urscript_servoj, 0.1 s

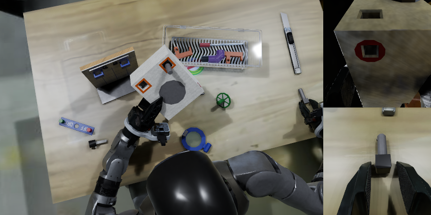R joints 43 -38 -35 28 49 -9 50, 54 -440 9, 82 -16 -55, -21 -98 -3, 27. L joints -20 29 -37 -15 88 -7 30, 243 -48 184, 37 -80 47, 62 -16 -77, 60. Camera 100 19 931, 15 -8 -99, -46 -89 0
servoj([0.7528, -0.6546, -0.6148, 0.4926, 0.8531, -0.1644, 0.8724]) # right
rq_move(171) # right
servoj([-0.3462, 0.5120, -0.6430, -0.2624, 1.5351, -0.1169, 0.5275]) # left
rq_move(68) # left

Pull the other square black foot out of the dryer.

servoj([0.7845, -0.6519, -0.6275, 0.4782, 0.8595, -0.1575, 0.8647]) # right
rq_move(168) # right
servoj([-0.3586, 0.5511, -0.6356, -0.2768, 1.5458, -0.1344, 0.5190]) # left
rq_move(197) # left
